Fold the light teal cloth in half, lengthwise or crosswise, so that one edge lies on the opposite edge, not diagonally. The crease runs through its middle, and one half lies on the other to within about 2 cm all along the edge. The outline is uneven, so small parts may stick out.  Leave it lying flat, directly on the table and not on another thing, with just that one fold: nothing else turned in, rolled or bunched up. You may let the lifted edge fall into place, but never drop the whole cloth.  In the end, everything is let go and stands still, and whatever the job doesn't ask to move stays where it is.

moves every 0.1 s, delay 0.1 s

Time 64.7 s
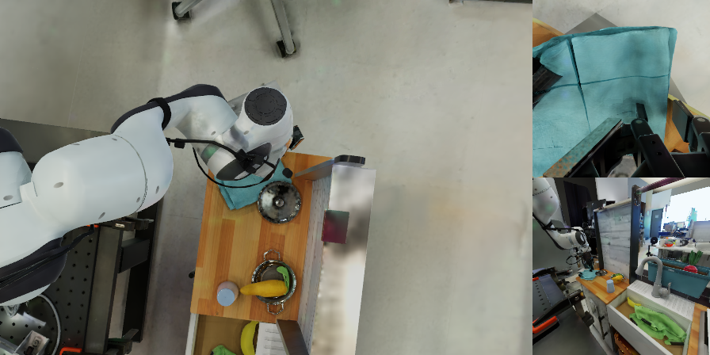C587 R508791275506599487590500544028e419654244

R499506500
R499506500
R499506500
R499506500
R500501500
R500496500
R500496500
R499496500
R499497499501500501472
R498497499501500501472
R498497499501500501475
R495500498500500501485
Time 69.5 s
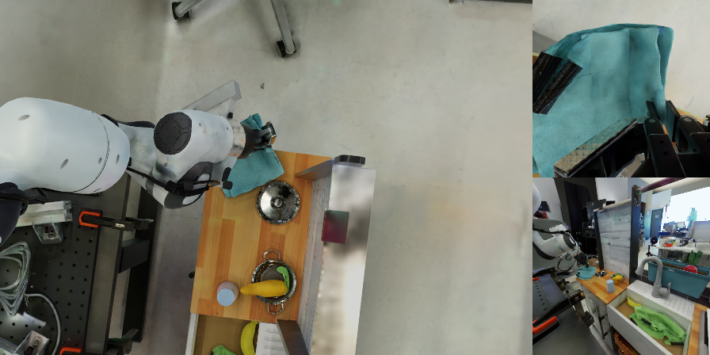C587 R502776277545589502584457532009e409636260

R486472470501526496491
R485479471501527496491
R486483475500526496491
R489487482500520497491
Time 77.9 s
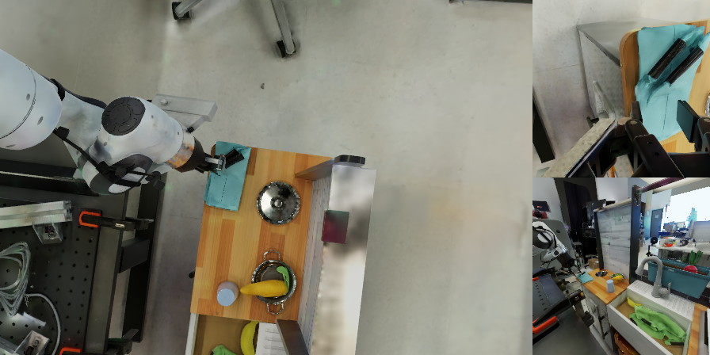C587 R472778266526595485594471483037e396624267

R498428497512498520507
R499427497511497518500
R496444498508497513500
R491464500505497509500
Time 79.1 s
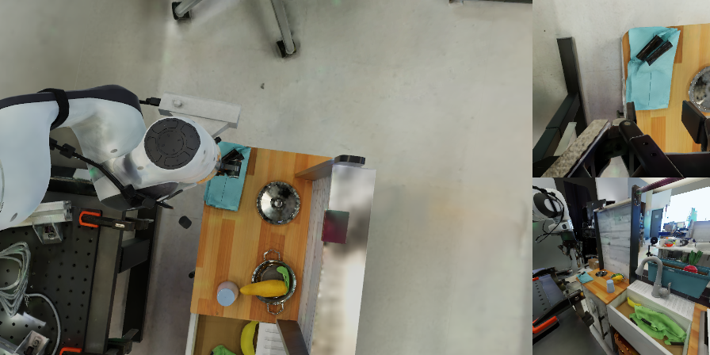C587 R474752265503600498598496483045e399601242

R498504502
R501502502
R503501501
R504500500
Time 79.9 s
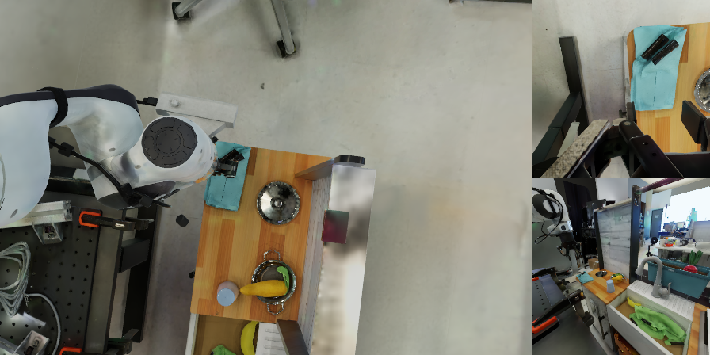C587 R473753265504600498598496483045e399601243

hold
hold
hold
hold
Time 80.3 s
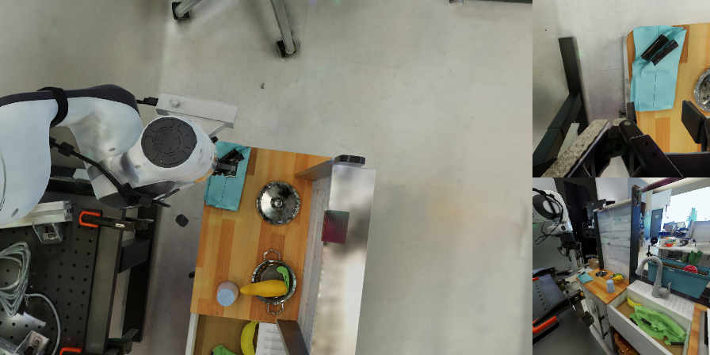C587 R473753265504600498598496483045e399601243

hold
hold
hold
hold
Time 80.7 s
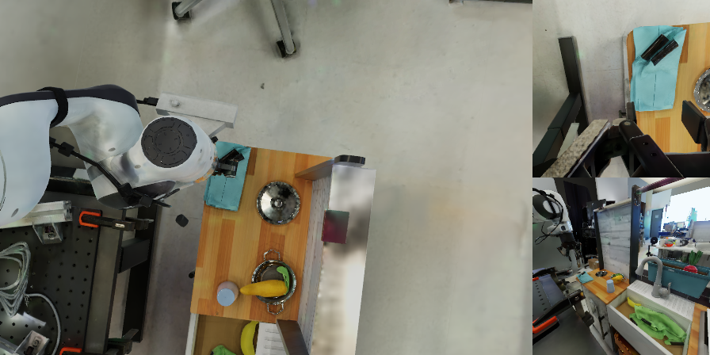C587 R473753265504600498598496483045e399601243

hold
hold
hold
hold
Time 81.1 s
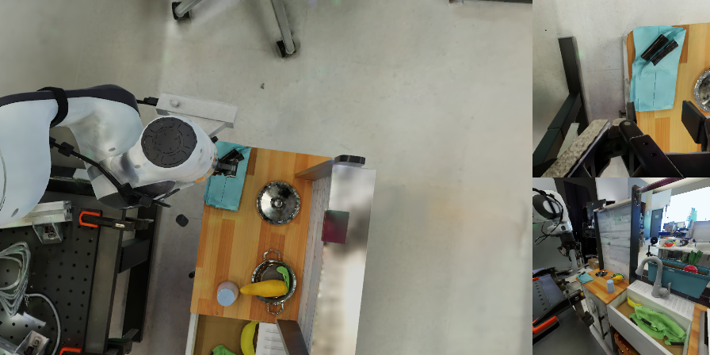C587 R473753265504600498598496483045e399601243

hold
hold
hold
hold
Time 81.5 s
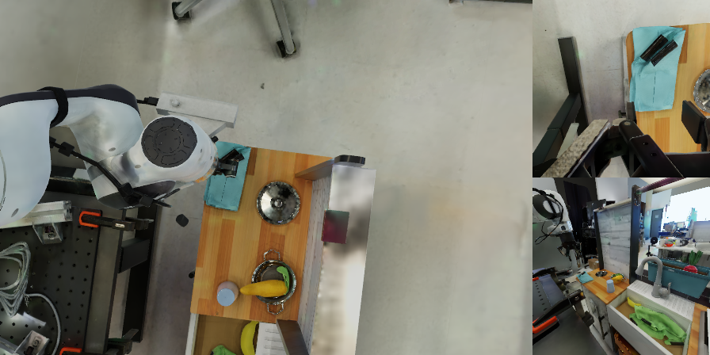C587 R473753265504600498598496483045e399601243

done
